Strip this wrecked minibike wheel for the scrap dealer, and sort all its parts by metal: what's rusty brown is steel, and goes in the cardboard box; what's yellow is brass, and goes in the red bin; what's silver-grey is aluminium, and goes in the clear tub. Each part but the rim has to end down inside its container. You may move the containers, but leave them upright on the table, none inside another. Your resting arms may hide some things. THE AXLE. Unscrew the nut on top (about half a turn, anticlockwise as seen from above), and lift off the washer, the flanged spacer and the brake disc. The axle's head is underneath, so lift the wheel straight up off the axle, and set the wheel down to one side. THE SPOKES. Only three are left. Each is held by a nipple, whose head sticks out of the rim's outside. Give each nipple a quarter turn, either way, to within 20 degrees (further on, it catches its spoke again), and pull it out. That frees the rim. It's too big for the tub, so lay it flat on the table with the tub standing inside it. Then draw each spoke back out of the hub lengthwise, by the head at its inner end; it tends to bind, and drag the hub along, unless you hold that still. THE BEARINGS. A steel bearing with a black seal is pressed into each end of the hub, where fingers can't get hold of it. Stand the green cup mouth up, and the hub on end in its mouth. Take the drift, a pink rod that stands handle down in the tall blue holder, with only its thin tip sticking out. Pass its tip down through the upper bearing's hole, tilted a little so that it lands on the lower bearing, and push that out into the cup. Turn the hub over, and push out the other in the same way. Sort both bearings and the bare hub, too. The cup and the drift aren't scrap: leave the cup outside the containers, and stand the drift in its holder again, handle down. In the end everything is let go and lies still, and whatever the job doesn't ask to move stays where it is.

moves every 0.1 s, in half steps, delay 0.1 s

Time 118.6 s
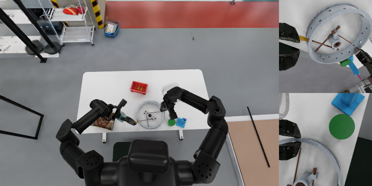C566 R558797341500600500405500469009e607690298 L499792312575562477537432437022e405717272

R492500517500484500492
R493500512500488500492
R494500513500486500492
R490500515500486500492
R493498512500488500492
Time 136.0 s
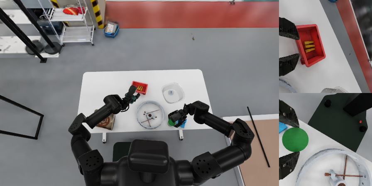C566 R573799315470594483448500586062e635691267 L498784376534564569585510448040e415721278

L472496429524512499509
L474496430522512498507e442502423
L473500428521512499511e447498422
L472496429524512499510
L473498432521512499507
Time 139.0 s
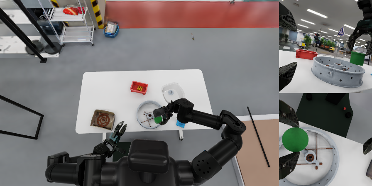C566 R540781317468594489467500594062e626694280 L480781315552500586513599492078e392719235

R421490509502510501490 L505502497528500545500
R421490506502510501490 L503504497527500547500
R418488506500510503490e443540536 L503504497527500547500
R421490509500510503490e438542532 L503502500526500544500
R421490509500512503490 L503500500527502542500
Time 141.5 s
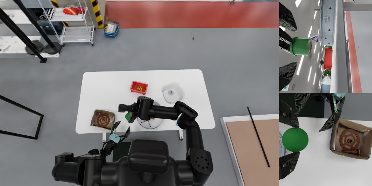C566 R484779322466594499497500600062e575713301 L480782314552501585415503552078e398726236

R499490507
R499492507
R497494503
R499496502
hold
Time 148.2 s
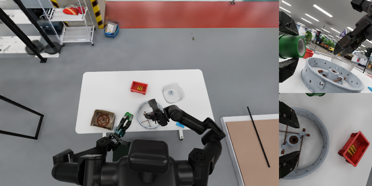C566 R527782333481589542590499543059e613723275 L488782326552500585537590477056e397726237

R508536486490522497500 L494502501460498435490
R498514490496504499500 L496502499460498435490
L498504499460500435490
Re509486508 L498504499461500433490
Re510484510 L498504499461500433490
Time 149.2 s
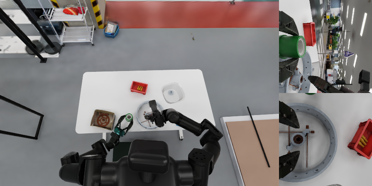C566 R529788331487591539595499532059e611725274 L487788327552501585585500448056e406734235

Re509486508 L500532497
Re508484509 L503528497
L501522498
L501516498
L501514498
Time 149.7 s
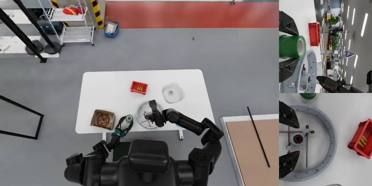C566 R529788331487591539595499532059e612723275 L487795327552501585585500448056e411739234

L501512498
L501512498
L501512498
Re507486508 L503508497
Re507486508 L503502497
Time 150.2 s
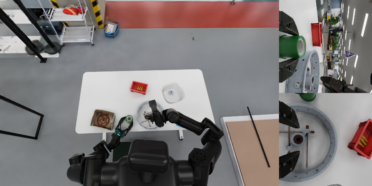C566 R529788330487591539595500531059e612723276 L487799327552501586586500448056e414741235

L504498498
L504498498501500498517
L503496497501500498517
L503498497500500500515
L498504499499500502508
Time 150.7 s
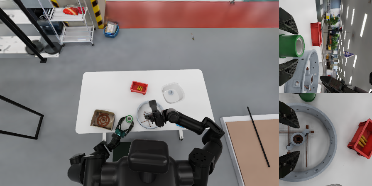C566 R529788331487591539595499532059e613722276 L487798327552500586586500448070e415742235

L500504497
L500504497
hold
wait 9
R499516502 L495474493
R499526502 L492454488
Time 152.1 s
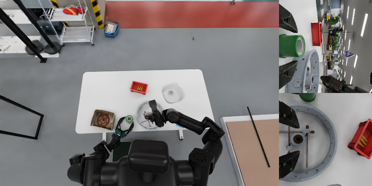C566 R529789331487591539595500532059e613722276 L487798326552501586586500448072e414741235

R498532499500502500500 L491448485
R498526496 L494458488
R498522496 L496466492
R498516499 L498476496
R498518499 L498486499
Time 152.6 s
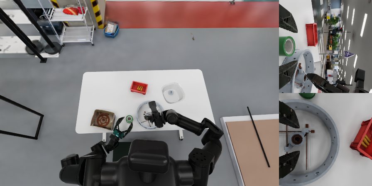C566 R529794331487591540595500531059e612723275 L485788323552501585585500448072e406734233

R500520497 L500494500
R500520497
R500518497
R498518499
R500520497
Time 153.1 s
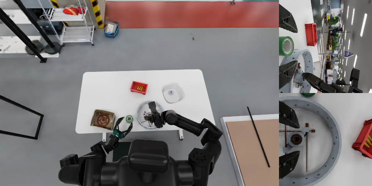C566 R528797331487591540595500531059e612724275 L485788323552501585585500448072e405734232

R498514496
R500508497
R498504499
R498504499500502500460
R498504499500502500460
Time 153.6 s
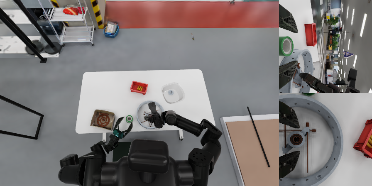C566 R528799331487591540595500531055e612725275 L485787323552501585585500448072e405734233

R500504497498500499460
R501502498498500499460
R501502498500500500460
R501502498500500500460
hold
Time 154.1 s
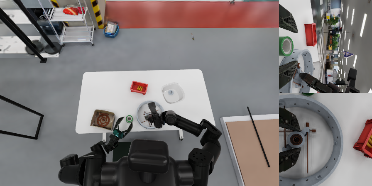C566 R528799331487591540595500531042e611725275 L485787323552501585585500448072e403732233

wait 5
R504500508 L504494514488504508493
R508500519 L512486527475506518493
R508472519 L511468537473508522487
R507444513 L515466535474510520490
R497420513 L515468535474510520487
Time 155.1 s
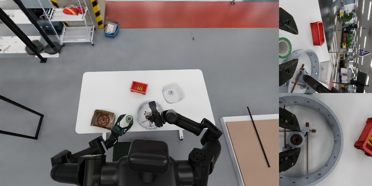C566 R530796331489592538595499530042e611723277 L487786329554526580583501444060e395722238

R493414515 L513468538474510523491
R478432531503488503490 L514464540474510523487
R461448548503476503490 L515462542475510521490
R447466563506470502490 L516460544477510520486
R443480565504466501490 L517460547477510520490
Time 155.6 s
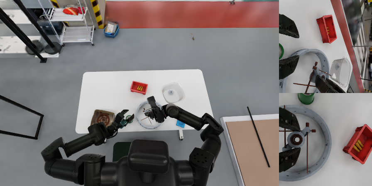C566 R524784338482592536590500544042e609718283 L490783336551558564578502437043e392713249

R465488544503480500490 L514468534488506511494
R471484543504484501490 L511470534490504510491
R464490538503478503490 L507488521482504513492
R462486544504478501490 L510472536487504513494
R478486531504488501490 L506480525494502508500
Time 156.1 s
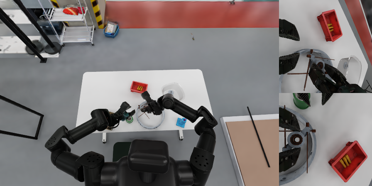C566 R516784345476592532580501560042e601714292 L492779341546572552574501433032e396713262

R479486527504490501490 L504486521493502505492
R478490524503490500490 L502494514489502507493
R476486527503490500490 L505488519492502507494
R480488522503490503490 L505488517496502505500
R484488523503492503490 L502490514496502505500e518504519
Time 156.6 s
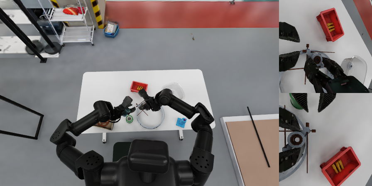C566 R512784349473592529574500567042e596712296 L494776344543578546573500431024e401713271

R487488520503492500490 L501494511493500505500
R482486519503492500490 L504492511495500503500
R482486519504492501490 L502492510495502503500
R487488516 L501494508
R491488511 L501496506
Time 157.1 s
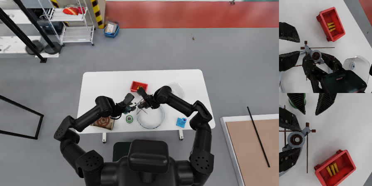C566 R510784352471592528570500572042e593710298 L494775346540582541571500430024e405714276

R492488509 L499500502
R492488509
R494488508
R494488508
R495490506
R495492503
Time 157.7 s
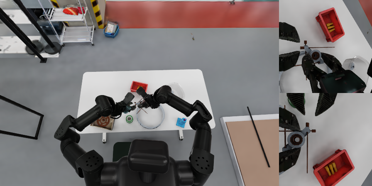C566 R509783353471591529570499572042e593709299 L494775347540582541572500430024e405713276

R496496502
hold
hold
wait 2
L506514505
L511524509
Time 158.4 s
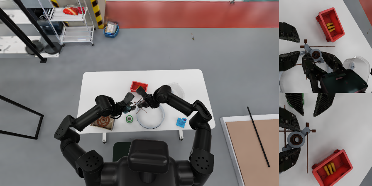C566 R509783353471591529569499572042e592709299 L494775347540582541571500430024e405713276

L514524508
L511520506
L506512502
L506510502
L507512503
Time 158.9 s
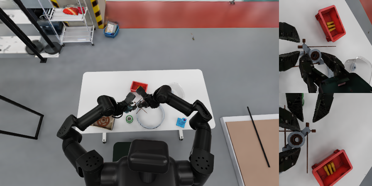C566 R509783353471591529569499572042e592709299 L496780349540582541571500430024e408715277

L509514505
L509516505
L508514506
L506508502500502500477
L503502500500502500477
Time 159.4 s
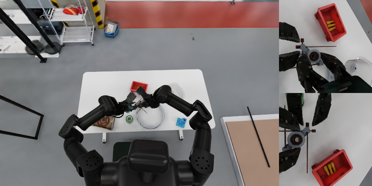C566 R509783353471591529569499572042e592709299 L497782350540582541571500430020e409716278

L502500501500500500484
L502500501500500500493
L502498501500500500493
L502498501500500500493
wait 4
L481500479
L461500459
L448502446
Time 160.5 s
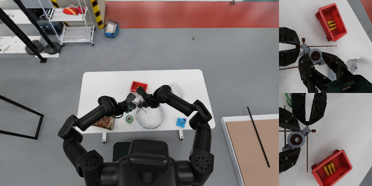C566 R508782353470591529569500572042e592709299 L494782347540582541571500430008e406715275

L447504445
L447504445
L447504445
L468504464
L469506468
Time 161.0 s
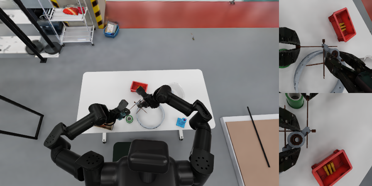C566 R509783353470591529569499572042e592709299 L483782336540582541571500430008e395710264

L469504465
L466504462
L479504478
L482504481
L482504481
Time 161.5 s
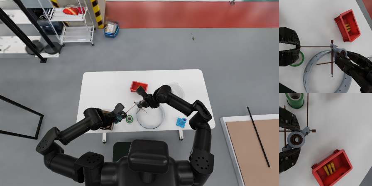C566 R509783353471591529569499572042e592709299 L477782330540582541571500430008e390705257

L482504481
L485504483
L487504484
L487504484
L487504484
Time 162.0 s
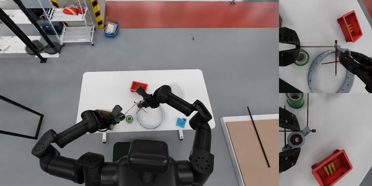C566 R509783353471591529569499572042e592709299 L474782326540582541571500430008e387702253

L487504484
L492504488
L496504492
L501502496
L501502496
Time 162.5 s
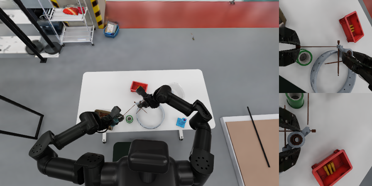C566 R509783353471591529569499572042e592709299 L472782325540582541571500430008e386700252

L500502497
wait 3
L471506495489504504493
L441510491477508507493
L434504506479506507493
R497500495500490500490 L433496510489506507493
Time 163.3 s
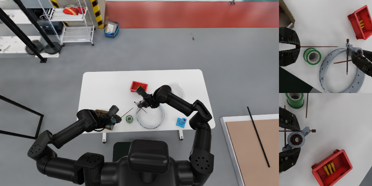C566 R509783353471591529569499572042e592709299 L466785321540587529568493427008e386698252

R492500491500480500490 L429496502492510507493
R490498490500474500490 L420498500492512507493
R494496495500482500490 L445500502496508505493
R495498493501482498490 L446496503502508504493
R490498490501478498490 L438494497503514503493
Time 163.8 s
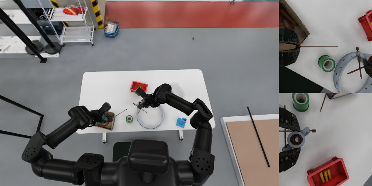C566 R507783351466591523557501582042e593706300 L451784321538590519561491421008e384692249

R490498490501474498490 L420494495502516504493
R494496495501482498490 L445500495500508503493
R494496495501484498490 L444498496502508504493
R490498490500478500490 L438494494506516502493
R490498490503474500490 L418494493506516505493
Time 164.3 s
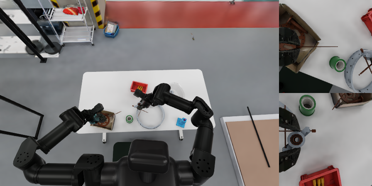C566 R505783349462591516541501591042e593702302 L437782320539590517550494414008e381684243

R495498496503482500490 L443500491502508504493
R495498493501484498490 L448498494502508501493
R493498492501482498490 L450496496503512500493
R492498494501482498490 L438498497505510504493
R492498494500484500490 L455498495503508503493
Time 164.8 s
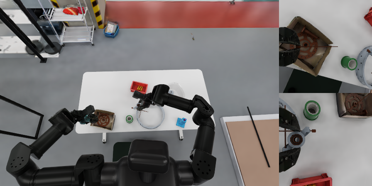C566 R503783347460591510524500597042e593697303 L421781318540590515539499408008e380678237

R494498495500488500490 L463498496502506501493
R497498497501492498490 L473498499
R491498492501482498490 L484500500
R484498487500474500490 L496500502
R488498490500474500490
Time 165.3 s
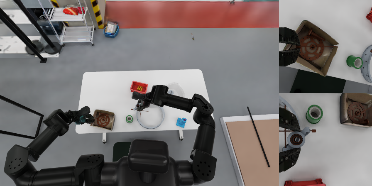C566 R501783345459591505512500599042e592695304 L416781318540591515536499407008e380676235

R493500492501476498490
R493500492501476498490
R490500490501474498490
R494500495501482498490
R497500500500494500490e498504499
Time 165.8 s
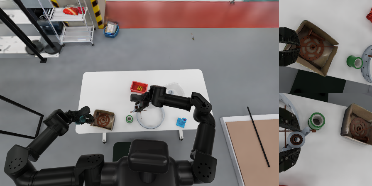C566 R499783342459591496490500600042e590691306 L416781318540591515536499407008e380676235

Re501508498
hold
hold
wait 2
L500518500
L500536500
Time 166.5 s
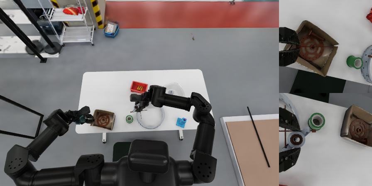C566 R499783342459591495489500599042e590692306 L416781318540591515536500407008e380677236

L501530496
L501528496
L500528500
L503532497
L501518498
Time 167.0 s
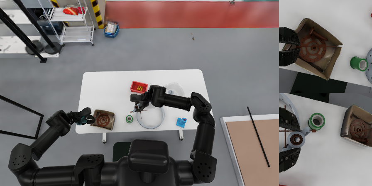C566 R499783342459591495489500599042e590692306 L416788318540591515536500407008e381680238

L501514498
L500514500
L501518498
L501518498
L501518498
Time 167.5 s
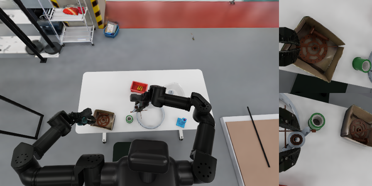C566 R499783342459591495489500599042e590692306 L416792318540591515536500407008e381682239

L500516497
L500510497500502500514
L501506498500502500511
L503502497500500500509
hold
